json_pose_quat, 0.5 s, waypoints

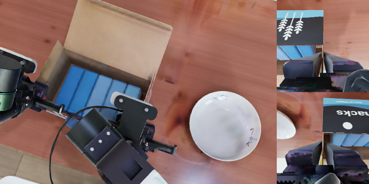R 275 41 154, 56 -3 -83, 4 100 -1, 3. L 290 265 149, 54 -4 -84, 8 100 1, 3. Camera 161 3 768, 28 9 -96, 30 -95 0
{"right": {"position": [0.275, 0.041, 0.154], "rotation": [0.292, 0.015, 0.956, -0.012], "gripper": 0.003}, "left": {"position": [0.290, 0.265, 0.149], "rotation": [0.284, 0.040, 0.958, -0.009], "gripper": 0.003}}

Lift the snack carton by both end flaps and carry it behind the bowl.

{"right": {"position": [0.297, 0.032, 0.156], "rotation": [0.296, 0.017, 0.955, -0.007], "gripper": 0.000}, "left": {"position": [0.311, 0.255, 0.152], "rotation": [0.292, 0.038, 0.956, -0.008], "gripper": 0.000}}
